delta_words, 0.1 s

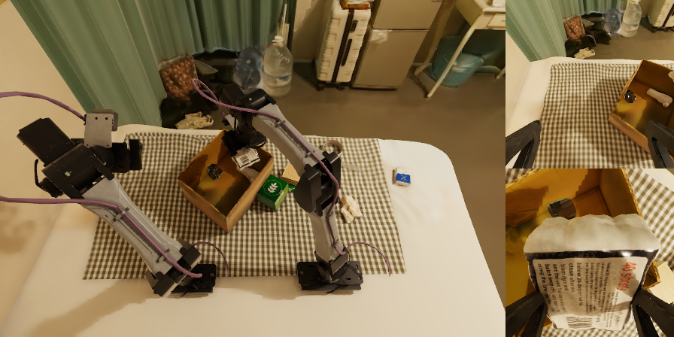R -50 685 542, -17 96 22, 86 3 52, 71. L -328 494 399, -4 59 81, 100 6 1, 90. Camera 935, -2 83 56, 100 2 0

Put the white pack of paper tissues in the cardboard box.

R left 32 down 4 away 2 tipaway 2 ccw 13 tipright 1 close 3 L right 0 tipaway 0
